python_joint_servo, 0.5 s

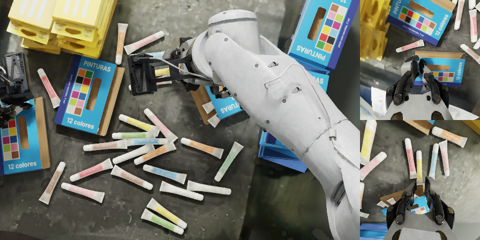R joints -16 -86 -2 -45 -57 -49 27, 497 47 17, 6 39 -92, 95 26 17, 20. L joints 34 -23 -7 -83 49 -41 -6, 392 314 32, 20 -54 -82, -94 -35 0, 0. Camera 234 4 1051, 16 2 -99, 13 -99 0
right.servo_j([-0.277, -1.499, -0.039, -0.788, -1.001, -0.853, 0.468])
right.gripper.move(0.020)
left.servo_j([0.594, -0.400, -0.127, -1.447, 0.849, -0.711, -0.111])
left.gripper.move(0.000)

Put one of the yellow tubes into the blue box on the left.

right.servo_j([-0.277, -1.502, -0.045, -0.780, -1.000, -0.853, 0.459])
right.gripper.move(0.009)
left.servo_j([0.594, -0.403, -0.127, -1.441, 0.858, -0.717, -0.100])
